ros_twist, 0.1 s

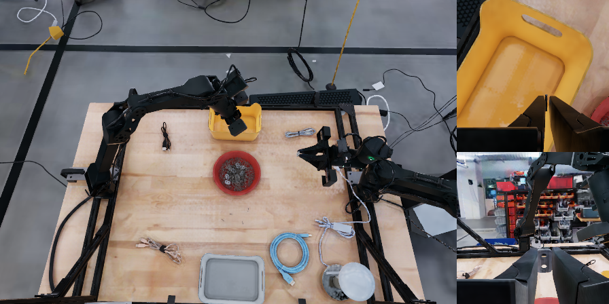R 51 -201 238, 2 99 14, 100 -2 0, 8. L 233 -10 145, 19 -41 -89, -90 -43 0, 1. Camera -311 7 1015, 43 1 -91, 2 -100 0

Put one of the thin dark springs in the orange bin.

right_twist: {linear: {x: 0.000, y: 0.000, z: 0.000}, angular: {x: 0.00, y: 0.00, z: 0.00}}
right_gripper: {position: 0.000}
left_twist: {linear: {x: 0.101, y: 0.063, z: -0.145}, angular: {x: 0.31, y: 0.16, z: 0.23}}
left_gripper: {position: 0.000}
